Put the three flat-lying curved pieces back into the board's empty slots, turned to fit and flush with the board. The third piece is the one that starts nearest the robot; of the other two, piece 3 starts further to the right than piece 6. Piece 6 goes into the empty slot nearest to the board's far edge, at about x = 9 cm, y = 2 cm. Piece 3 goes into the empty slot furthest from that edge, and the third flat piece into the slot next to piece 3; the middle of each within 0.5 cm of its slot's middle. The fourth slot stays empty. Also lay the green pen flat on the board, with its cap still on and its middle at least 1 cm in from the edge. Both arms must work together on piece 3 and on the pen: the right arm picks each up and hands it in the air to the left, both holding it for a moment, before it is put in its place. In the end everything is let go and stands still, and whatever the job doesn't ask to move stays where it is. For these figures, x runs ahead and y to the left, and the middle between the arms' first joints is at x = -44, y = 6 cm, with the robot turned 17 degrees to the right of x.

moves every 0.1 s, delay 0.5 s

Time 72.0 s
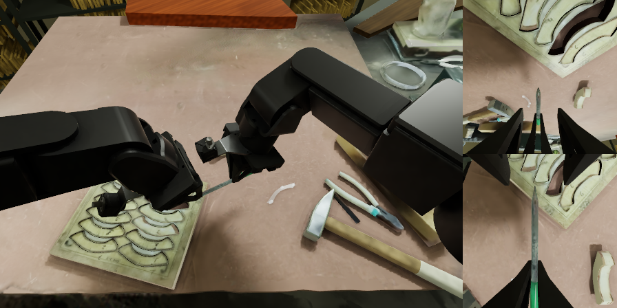C554 R500604309467593483454500589007e561543269 L482597301534593517453500588038e404524255

L507510501
L511515502
L512517502
L510517502500501501500e508514510
L506513503e505513507
L507511501
L505506502
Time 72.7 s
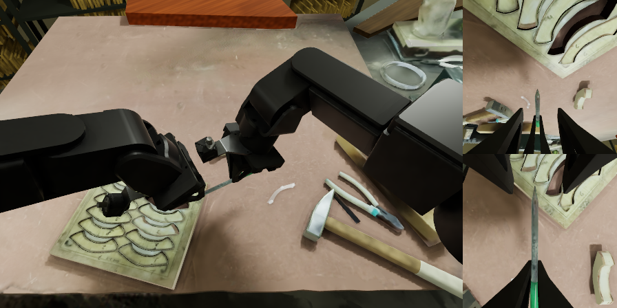C554 R500604309467593483455500589007e561543269 L484599302534592518453500588038e405525256

L504503501
L501502501
hold
hold
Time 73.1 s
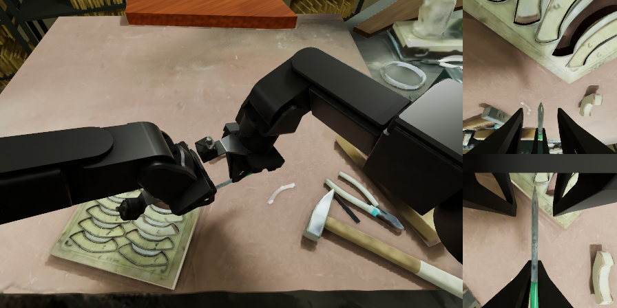C554 R500604310467593483455500589007e561543269 L487605303533593517454500589038e408530259

hold
hold
L501501499500501500462
L501501500500500500462
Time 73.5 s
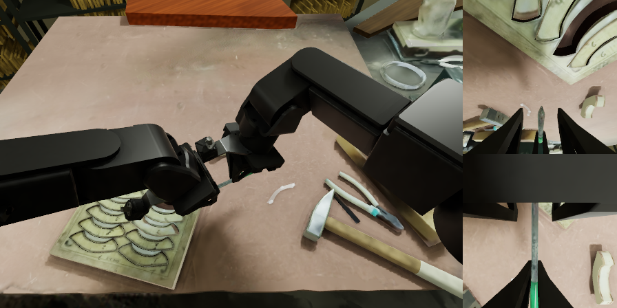C554 R500604310467593483455500589007e561543269 L488606303533593517454500589038e409530260

L500501500500500500475
L500500499500500500494
L500500500500500500494
L500500499500500500494
hold
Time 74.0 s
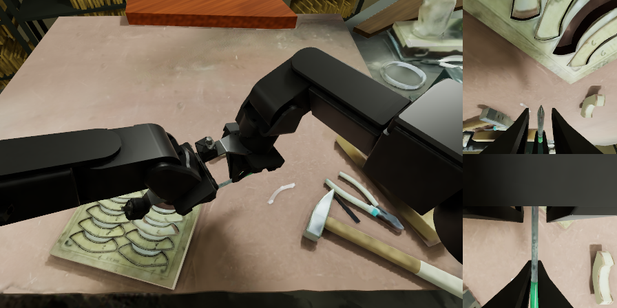C554 R500604309467593483454500589007e561543269 L488606303533593518454499589016e410530260

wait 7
R500500500500500500538
R500500499500500500538
R500500499500500500530
R500501499500499500510
hold
hold
hold
